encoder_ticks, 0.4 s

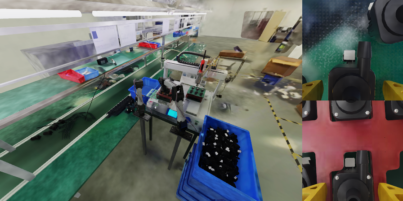R joints 51 123 114 -64 22 48, 351 104 297, 46 -2 -89, -2 -100 1, 50. L joints 42 104 19 17 -3 -10, 184 411 65, 24 30 -92, 79 -61 1, 58. Camera -639 -262 1052, 66 38 -64, 50 -87 0
2625,3445,3345,1317,2295,2598,50,2528,3234,2267,2244,2013,1939,58

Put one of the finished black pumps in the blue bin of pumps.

2627,3436,3316,1333,2293,2593,49,2528,3244,2267,2253,2010,1938,58
